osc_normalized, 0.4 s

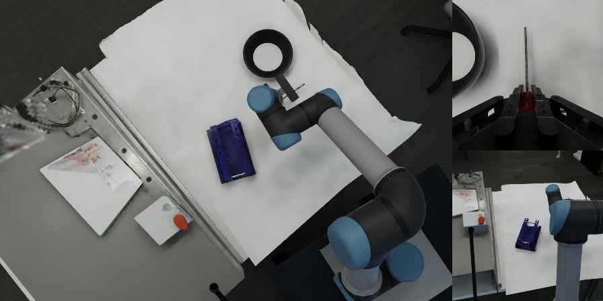R 625 29 55, 1 -33 -94, -100 -3 0, 13. Camera 424 363 1556, 10 -7 -99, -53 -85 0

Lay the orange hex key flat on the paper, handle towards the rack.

[-0.001, 0.000, -0.088, 0.000, 0.000, 0.000, 1.00]
